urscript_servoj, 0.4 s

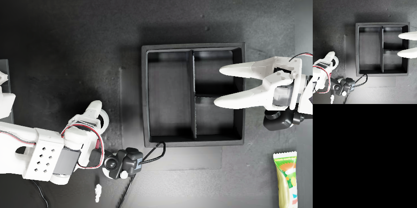R joints 6 -11 38 4 39, 31 -43 133, 10 90 -42, 54 -41 -74, 58. L joints 24 5 29 58 100, -54 159 15, 2 0 -100, -97 24 -2, 47. Camera 36 62 522, -10 -3 -99, 1 -100 3
servoj([0.1090, -0.1836, 0.6606, 0.0622, 0.6836]) # right
rq_move(121) # right
servoj([0.4233, 0.0891, 0.4980, 1.0108, 1.7524]) # left
rq_move(147) # left

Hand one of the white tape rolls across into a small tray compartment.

servoj([0.0552, -0.1274, 0.8592, -0.2938, 0.4964]) # right
rq_move(107) # right
servoj([0.3946, 0.0118, 0.5076, 1.0519, 1.7505]) # left
rq_move(188) # left
